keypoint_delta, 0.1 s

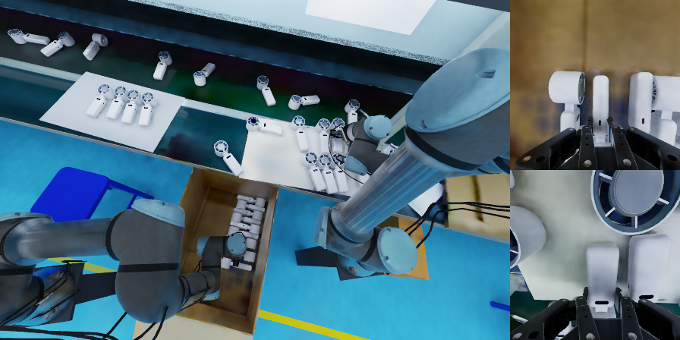R 431 737 531, 6 86 50, -99 0 11, 42. L -17 1126 39, 2 100 -8, 17 8 98, 24. Camera 769, 6 90 42, 100 -6 0

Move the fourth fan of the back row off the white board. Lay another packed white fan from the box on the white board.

R501474503459501504540501495 L498455503494499476502503523
